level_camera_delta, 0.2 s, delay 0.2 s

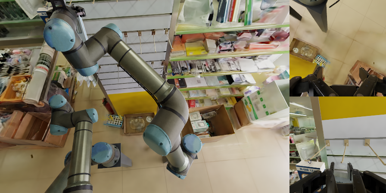R -329 333 608, -29 25 92, 96 8 28, 33. L -498 925 303, -15 99 -3, -87 -14 -48, 87. Camera 2245, -2 88 47, 100 2 0

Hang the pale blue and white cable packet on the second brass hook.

R497498514500500500467 L500500500
